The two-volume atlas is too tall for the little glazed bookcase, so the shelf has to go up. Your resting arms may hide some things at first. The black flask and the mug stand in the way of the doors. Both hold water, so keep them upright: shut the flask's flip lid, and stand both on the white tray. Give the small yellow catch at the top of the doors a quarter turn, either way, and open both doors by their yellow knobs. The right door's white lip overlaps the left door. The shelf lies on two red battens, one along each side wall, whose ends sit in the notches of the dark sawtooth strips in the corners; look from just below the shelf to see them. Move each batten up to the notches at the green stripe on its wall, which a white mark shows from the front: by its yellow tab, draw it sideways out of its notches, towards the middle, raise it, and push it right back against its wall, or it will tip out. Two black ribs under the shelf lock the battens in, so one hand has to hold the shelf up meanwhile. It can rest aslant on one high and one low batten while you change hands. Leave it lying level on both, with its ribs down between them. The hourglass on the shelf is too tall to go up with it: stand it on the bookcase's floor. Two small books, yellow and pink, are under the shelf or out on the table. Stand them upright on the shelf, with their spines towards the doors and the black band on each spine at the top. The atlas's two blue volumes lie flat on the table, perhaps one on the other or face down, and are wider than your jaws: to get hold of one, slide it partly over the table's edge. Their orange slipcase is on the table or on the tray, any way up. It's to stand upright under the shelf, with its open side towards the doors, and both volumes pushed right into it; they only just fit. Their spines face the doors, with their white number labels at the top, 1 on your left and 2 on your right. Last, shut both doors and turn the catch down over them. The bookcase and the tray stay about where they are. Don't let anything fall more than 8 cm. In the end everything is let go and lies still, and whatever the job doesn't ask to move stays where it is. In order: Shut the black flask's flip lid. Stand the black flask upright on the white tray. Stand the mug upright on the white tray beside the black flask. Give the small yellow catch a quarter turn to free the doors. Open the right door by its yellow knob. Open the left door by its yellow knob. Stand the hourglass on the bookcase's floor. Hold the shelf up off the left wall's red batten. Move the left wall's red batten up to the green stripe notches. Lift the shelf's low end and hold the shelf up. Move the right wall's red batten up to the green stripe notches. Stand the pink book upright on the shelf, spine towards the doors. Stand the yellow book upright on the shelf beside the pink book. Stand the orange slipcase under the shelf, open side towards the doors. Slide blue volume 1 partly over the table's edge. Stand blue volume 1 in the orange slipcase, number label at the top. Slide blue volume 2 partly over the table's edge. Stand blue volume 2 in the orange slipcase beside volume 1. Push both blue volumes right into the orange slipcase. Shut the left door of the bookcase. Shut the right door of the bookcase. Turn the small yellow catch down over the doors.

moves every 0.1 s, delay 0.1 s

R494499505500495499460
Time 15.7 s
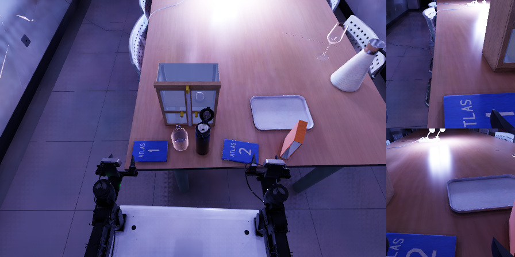C559 R568702339511510599599506488087 L416708344507513599600504492088

R488498510500491499460
R480493516501485498460
R475489520502481498460
R472484521504479498460
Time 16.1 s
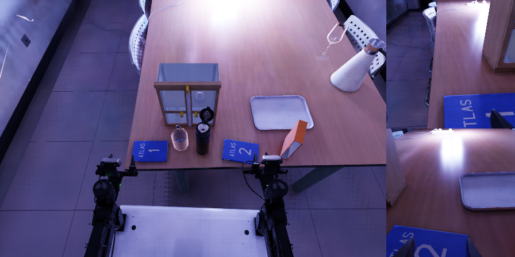C559 R564705343498516599600505501034 L416708344507513599600504492088

R472482521505479498474
R472483521505479497492
R472485521504479497500
R473485520504479497500
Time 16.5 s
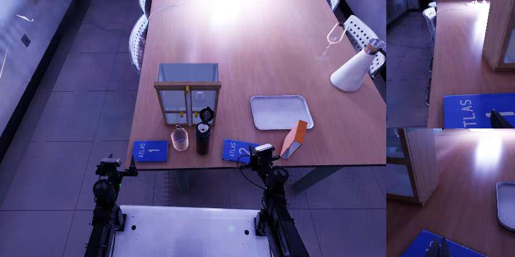C559 R555703350475516596597504524000 L416708344507513599600504492088

R473487520503479497500
R473488520503478497500
R473490519502478497500
R472490518502479497500
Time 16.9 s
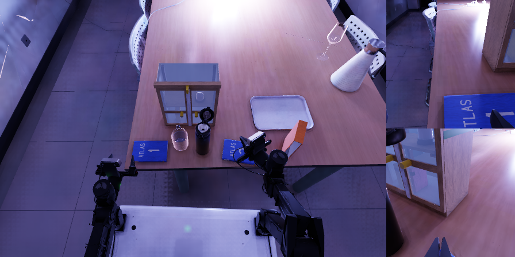C559 R544700360448518584585501552000 L416708344507513599600504492088

R472492518501479498500
R472495517500479498500
R473495516500478497500
R483497508500486498500
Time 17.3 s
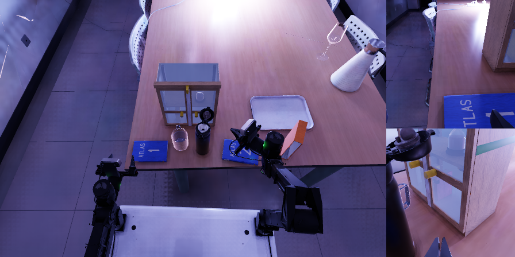C559 R536698367431519570571499571000 L416708344507513599600504492088

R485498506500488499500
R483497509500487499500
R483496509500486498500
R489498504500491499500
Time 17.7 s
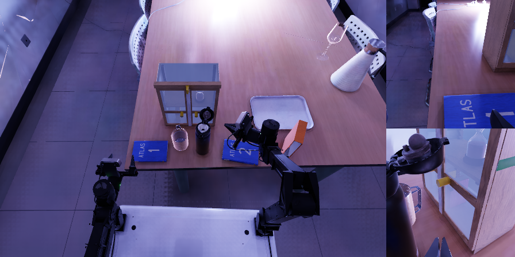C559 R529696373419520554555498583000 L416708344507513599600504492088

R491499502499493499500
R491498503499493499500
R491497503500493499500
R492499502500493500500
